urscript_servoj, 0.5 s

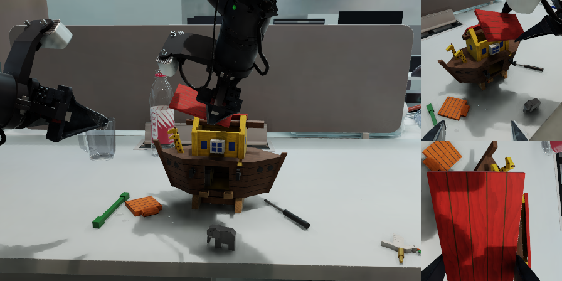R joints 45 101 93 -44 14 -43, 367 -6 202, 57 25 -79, 82 -19 53, 53. L joints -15 37 25 -6 25 10, 255 162 206, 71 -62 -32, -66 -75 -1, 51. Camera -223 -18 306, 96 4 -26, 4 -100 0
servoj([0.7896, 1.7642, 1.6207, -0.7690, 0.2507, -0.7571]) # right
rq_move(100) # right
servoj([-0.2635, 0.6544, 0.4351, -0.1075, 0.4295, 0.1828]) # left
rq_move(107) # left

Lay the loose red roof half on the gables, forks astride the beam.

servoj([0.8391, 1.9357, 1.7330, -0.8182, 0.6550, -0.7962]) # right
rq_move(219) # right
servoj([-0.2659, 0.6612, 0.4383, -0.1140, 0.4333, 0.1902]) # left
rq_move(110) # left
